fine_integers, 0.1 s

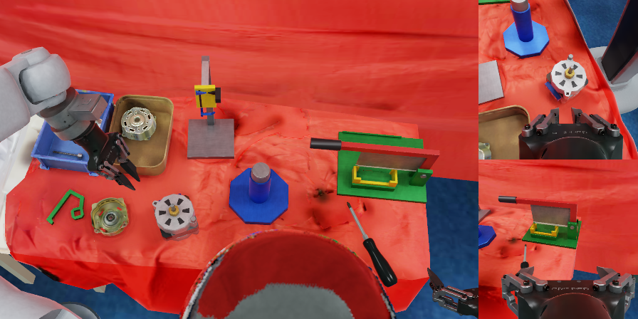R 297 -343 141, 78 23 -58, 26 -97 -3, 102. L 403 291 115, -18 -46 -87, -97 21 10, 21. Camera -33 21 1107, 46 5 -89, 12 -99 0
29732,-34280,14051,-26491,-3292,-13634,10180,40285,29102,11509,17016,-20552,3353,2132

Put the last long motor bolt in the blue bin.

29732,-34280,14051,-26492,-3292,-13634,10180,37367,22960,15421,14984,-19081,5678,2192
